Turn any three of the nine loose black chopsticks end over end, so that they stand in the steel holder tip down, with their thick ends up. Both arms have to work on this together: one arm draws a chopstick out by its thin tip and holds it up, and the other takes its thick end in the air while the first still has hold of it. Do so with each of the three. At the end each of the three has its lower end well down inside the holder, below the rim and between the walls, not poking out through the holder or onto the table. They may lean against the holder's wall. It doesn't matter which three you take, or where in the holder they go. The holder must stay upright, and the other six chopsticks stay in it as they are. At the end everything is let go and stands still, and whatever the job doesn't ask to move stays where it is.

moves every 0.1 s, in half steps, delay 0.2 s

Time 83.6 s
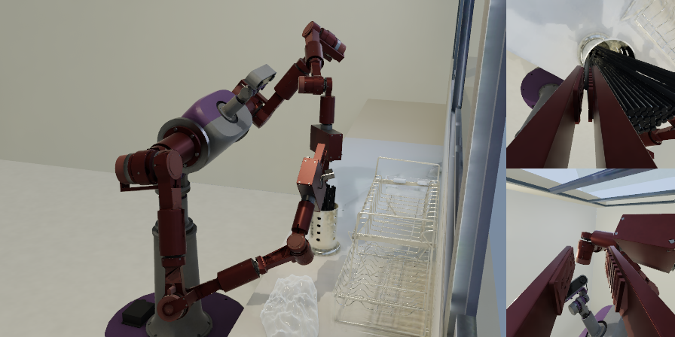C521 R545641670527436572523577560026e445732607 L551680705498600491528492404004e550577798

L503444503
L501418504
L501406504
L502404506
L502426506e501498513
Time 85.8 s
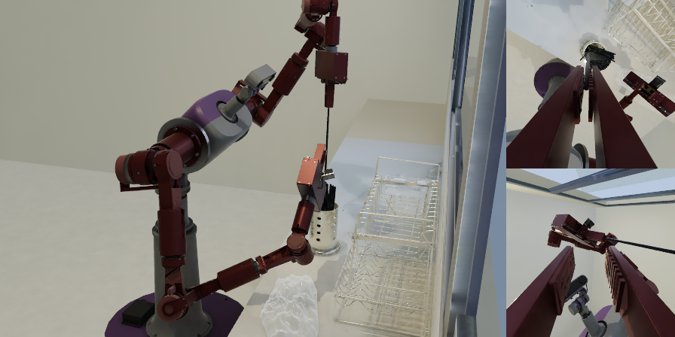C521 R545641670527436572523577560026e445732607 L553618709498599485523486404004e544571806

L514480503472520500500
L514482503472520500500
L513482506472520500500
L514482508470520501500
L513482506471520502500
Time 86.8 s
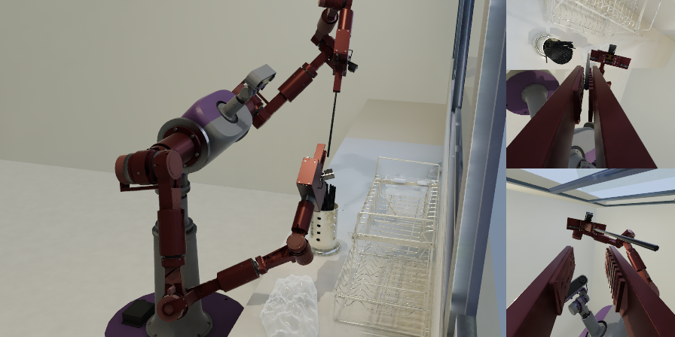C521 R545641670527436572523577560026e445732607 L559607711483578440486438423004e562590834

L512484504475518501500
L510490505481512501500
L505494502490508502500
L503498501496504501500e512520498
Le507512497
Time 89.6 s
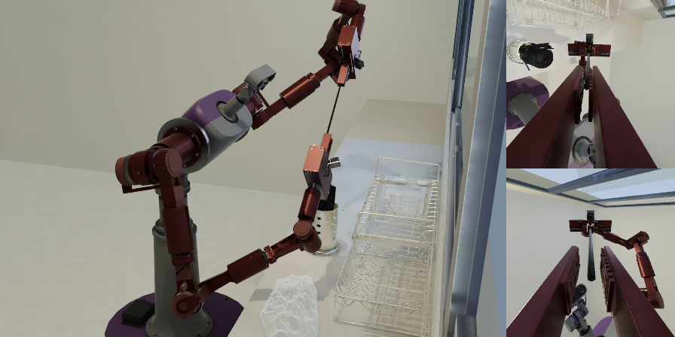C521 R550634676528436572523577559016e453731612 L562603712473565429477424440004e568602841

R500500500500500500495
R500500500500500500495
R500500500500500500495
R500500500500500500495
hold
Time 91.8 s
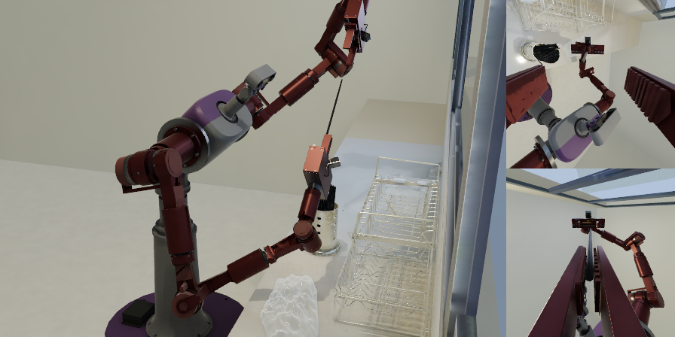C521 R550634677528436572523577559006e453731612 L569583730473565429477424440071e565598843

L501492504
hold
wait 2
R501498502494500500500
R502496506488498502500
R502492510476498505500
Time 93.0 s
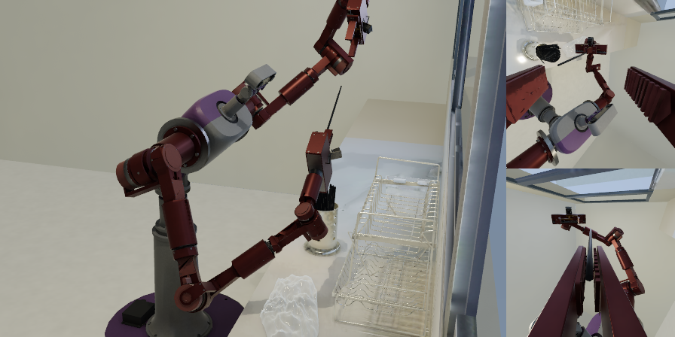C521 R551632680528458586516591539006e460717592 L571579734474565429477424440071e564596842

R504488511464496507500e537392424
R503488514464496505500e537386435
R503488514464498505500
R503486514464498507500
R502486512464498505500
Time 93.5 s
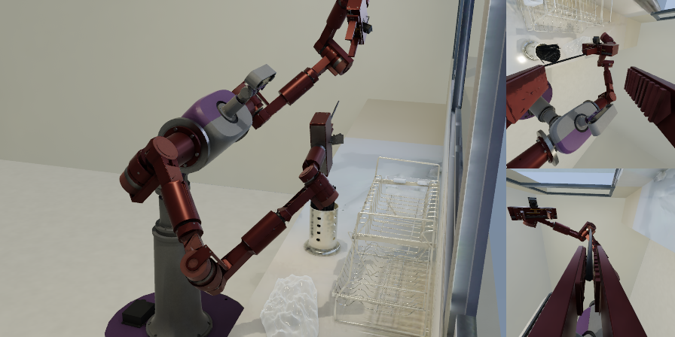C521 R551628685527494596507600504006e471688572 L571579734474565429477424440071e564596842

R504486511464496505500
R503486514464496507500
R505484513466498506500
R502486512464496507500
R502486512464496507500
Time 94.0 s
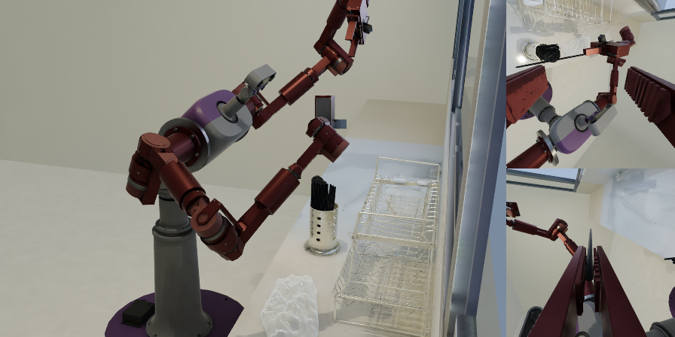C521 R553626687524528593500596471006e482661570 L571579734473565429477424440071e564596842

R503484514466498507500
R501484515466496507500e531396537
R501486515466496507500e530398544
R503486514464496507500
R503486514464496507500
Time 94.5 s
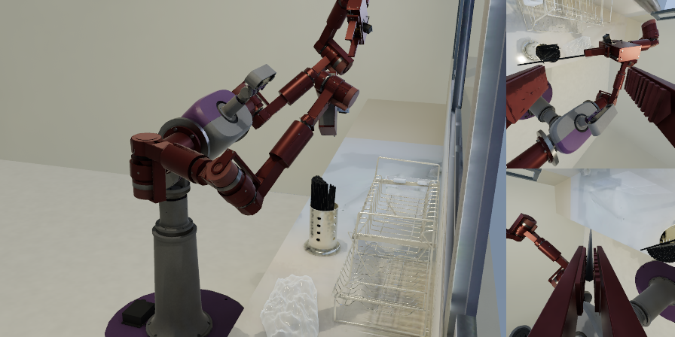C521 R553623690518559579494581441005e492635579 L571579734473565429477424440071e564596842

R501486515464496507500
R501486515464496507500
R501488515465498509500
R501488515465498509500
R501486515466496507500
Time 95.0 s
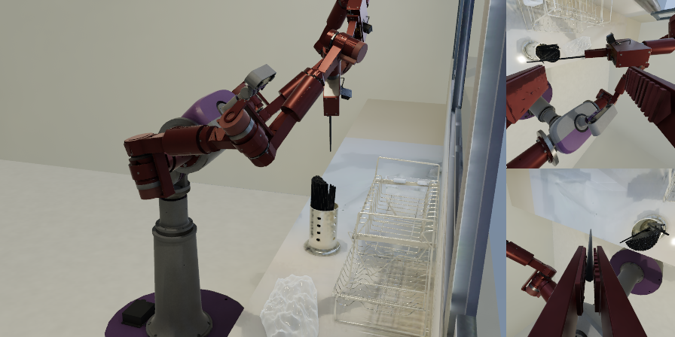C521 R554620693511581558490559420005e498614596 L571579734473565429477424440071e564596842

R501490513474496506500
R500492511482498505500
R500496504492500501500
hold
hold
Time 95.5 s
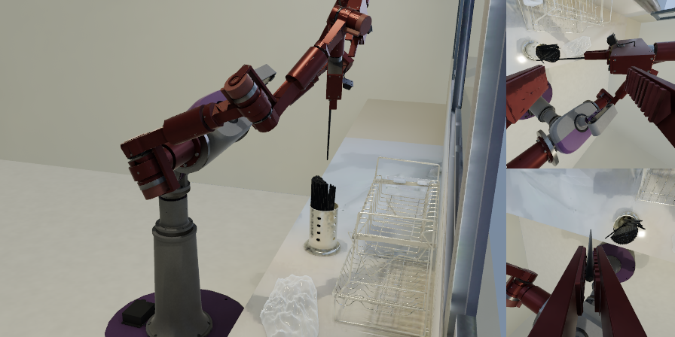C521 R554617696504593538490538408005e500600615 L571579734473565429477424440071e564596842

hold
hold
R501502502496496500509
R500502504493492498500
R497500510484486498500
R494502513478480498500
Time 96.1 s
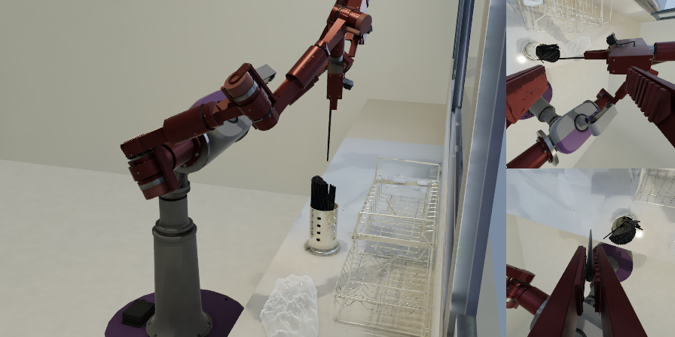C521 R555617696504593535492536407006e499598619 L571579733473565429477424440071e564596842

R494502517475480497500
R494502517473478495500
R496500517473476495500
R496500517473478495500
R495512515475480497500e482476558
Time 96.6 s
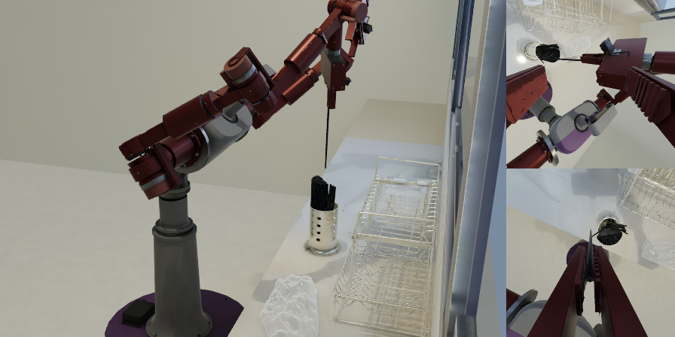C521 R553618699503599513514512402006e498591634 L571579733473565429477424440071e564596842

R494522513480482497500e484482542
R496524506489490498500
R500528500496496500500
R500528500
R500528500
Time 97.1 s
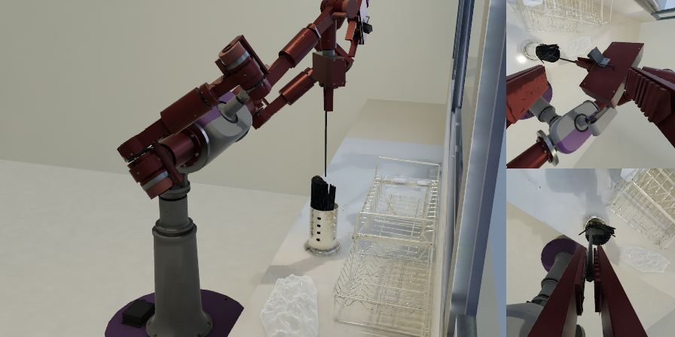C521 R552623702504600497528496404006e496588644 L571579733473565429477424440071e564596842

R499528498497498499500
R499528498
R499520498
R499520498e496496491
R499526498e498496488
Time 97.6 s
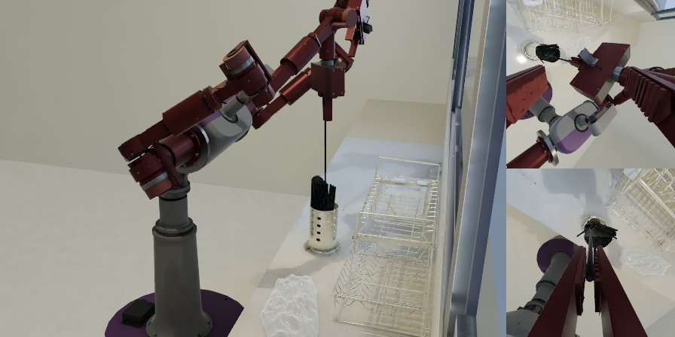C521 R552630702505600496528495404006e498590640 L571579733473565429477424440071e564596842

R501530497
R501528497
R499528498
R499528498
R501528497
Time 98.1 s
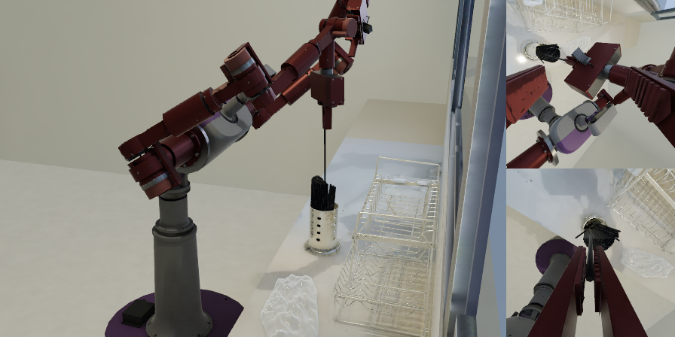C521 R552637702505600496528495404006e498592636 L571579733473565429477424440071e564596842

R501524497
R499524498
R499528498
R501528497
R501528497
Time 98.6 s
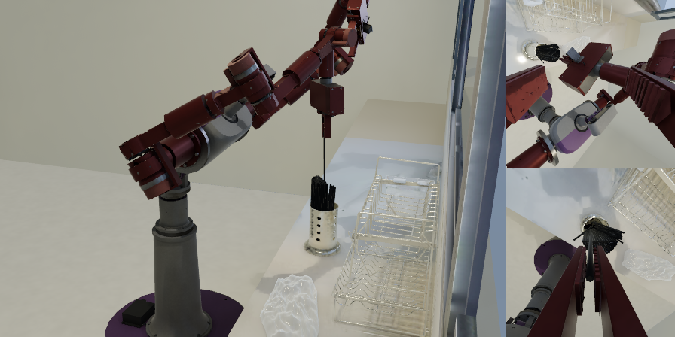C521 R551644701505600496528495404006e500595633 L571579733473565429477424440071e564596842

R499528498
R499528498
R500528500
R502526499
R501526497
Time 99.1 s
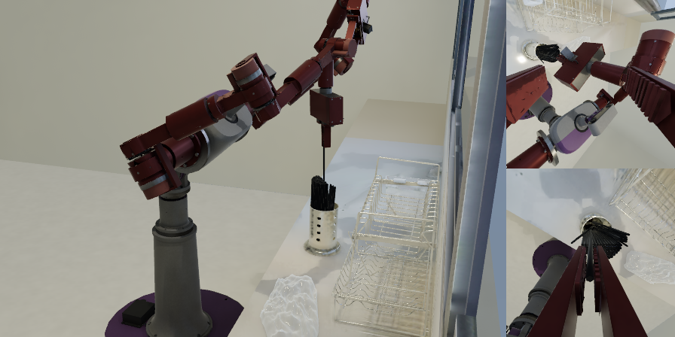C521 R551652701505600496528495404006e502598630 L571579733473565429477424440071e564596842

R499526498
R499528498
R499528498
R501528497
R501528497
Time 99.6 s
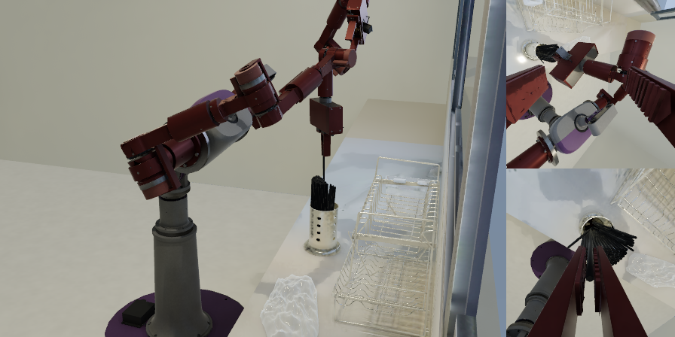C521 R551658701505600496528495404006e503601628 L571579733473565429477424440071e564596842

R499528498
R499526498
R501526497
R501526497
R500524500
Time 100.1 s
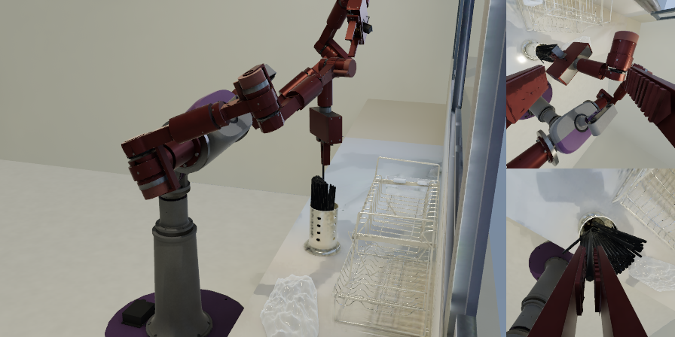C521 R552665700505600496529495404006e504604625 L571579733473565429477424440071e564596842

R500522500
R499520498
R501516497
R500516500
R500516500
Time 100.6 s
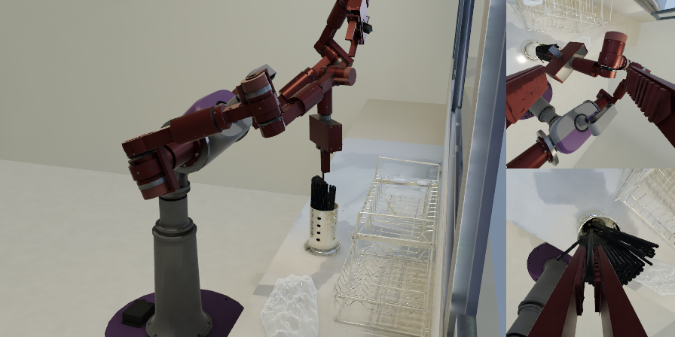C521 R552671700505600496528495404006e505606624 L571579733473565429477424440071e564596842

R499514498
R499512498
R500510500
R500508500
R500506500
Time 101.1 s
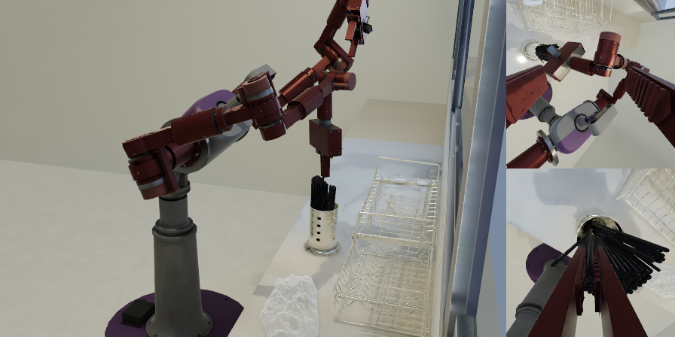C521 R552675700505600496528495404006e506608623 L571579733473565429477424440071e564596842

R500506500
R500508500
R502508499
R502506499
R500506500
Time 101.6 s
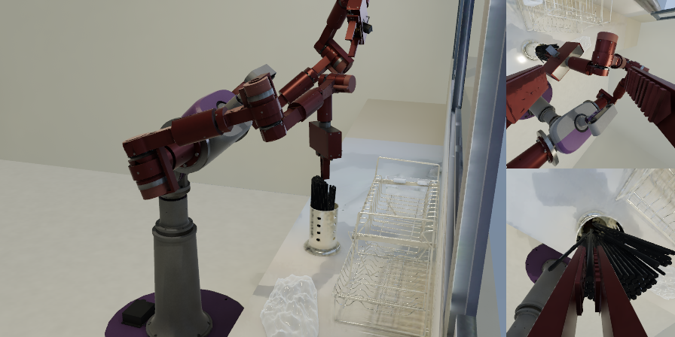C521 R552676700505600496528495404006e506609623 L571579733473565429477424440071e564596842

R500506500
R500504500
R500504500
R499506498
R500506500
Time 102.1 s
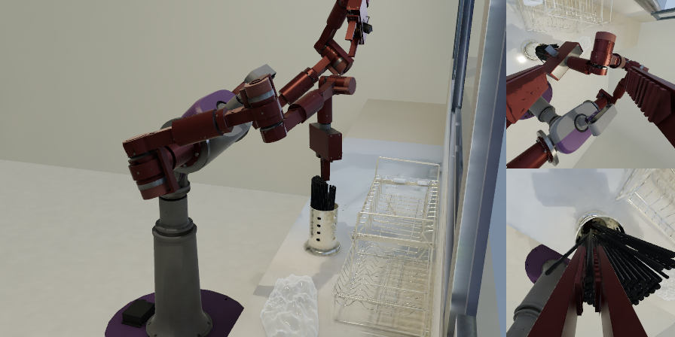C521 R552678699505600496528495404006e506609623 L571579733473565429477424440071e564596842

R500504500
R500504500
R500506500
R500506500
R500504500
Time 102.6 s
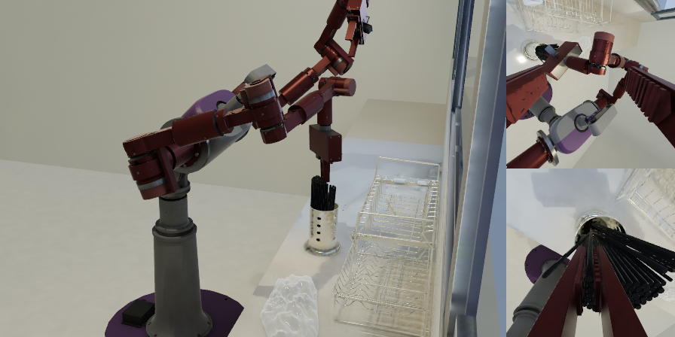C521 R552679699505600496528495404006e507610622 L571579733473565429477424440071e564596842

hold
hold
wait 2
R500500500500500500514
R500500500500500500507
hold
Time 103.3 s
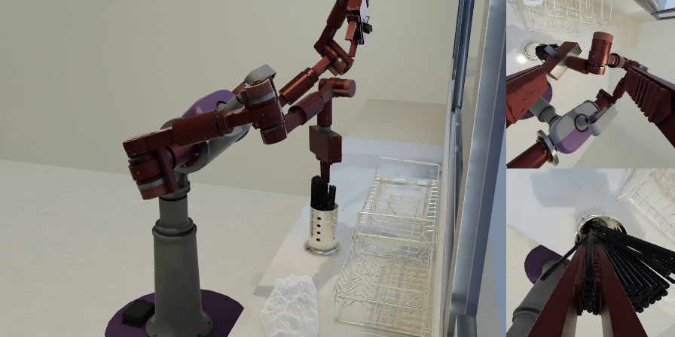C521 R552680699505600496528495404011e507610622 L571579733473565429477424440071e564596842

hold
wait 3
R500496500
R500490500
R498468501
R496448501
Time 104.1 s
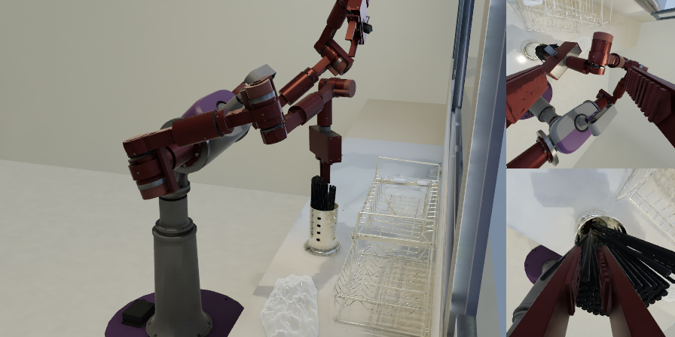C521 R552679699505600496528495404014e506609622 L571579733473565429477424440071e564596842

R493430492501500502500
R489418483503500503500
R487412473506500504500
R485412465504500505500
R488436475503500503500
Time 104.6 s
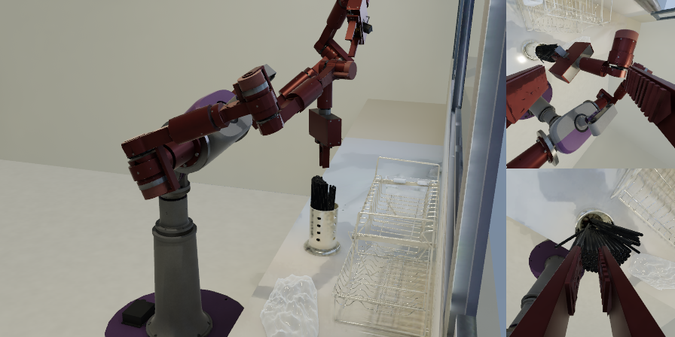C521 R550663696503600497528497404014e503603622 L571579733473565429477424440071e564596842

R492460484
R496482491
R499494498
hold
hold
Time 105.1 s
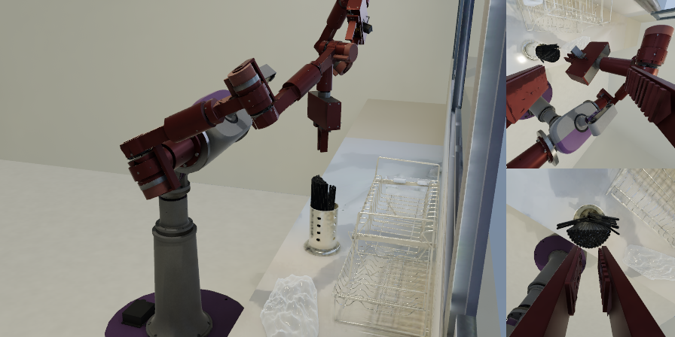C521 R548650692501600500528499404014e500598619 L571579733473565429477424440071e564596842

hold
hold
hold
hold
hold
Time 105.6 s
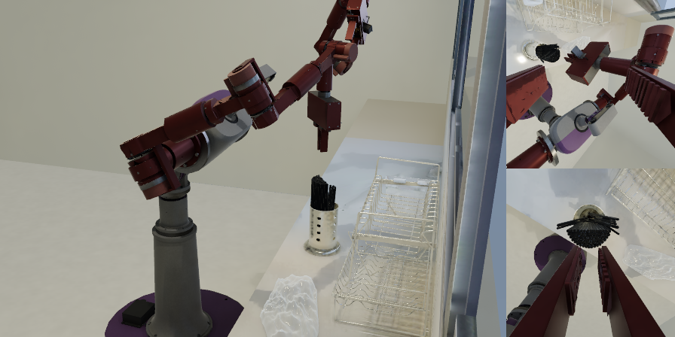C521 R547650692501600500528499404014e500598619 L571579733473565429477424440071e564596842

hold
hold
hold
hold
hold
